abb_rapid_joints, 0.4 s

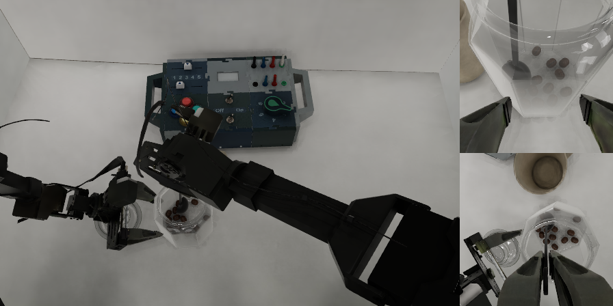R joints 55 19 3 -8 56 80, 294 88 183, 21 13 -97, -35 -92 -20, 2. L joints 5 26 50 -80 56 161, 271 148 56, 6 -80 -59, -100 -10 2, 66. Camera -4 -13 869, 47 1 -88, 3 -100 0
T_ROB_R: MoveAbsJ [54.5,19.3,2.7,-8.0,55.5,80.4], vmax, fine, tool0;
T_ROB_R: g_MoveTo 2.4;
T_ROB_L: MoveAbsJ [4.6,25.5,49.8,-79.9,55.5,161.0], vmax, fine, tool0;
T_ROB_L: g_MoveTo 65.5;

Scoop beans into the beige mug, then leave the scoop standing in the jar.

T_ROB_R: MoveAbsJ [53.6,17.1,8.0,-3.1,46.9,59.6], vmax, fine, tool0;
T_ROB_R: g_MoveTo 0.0;
T_ROB_L: g_MoveTo 66.3;
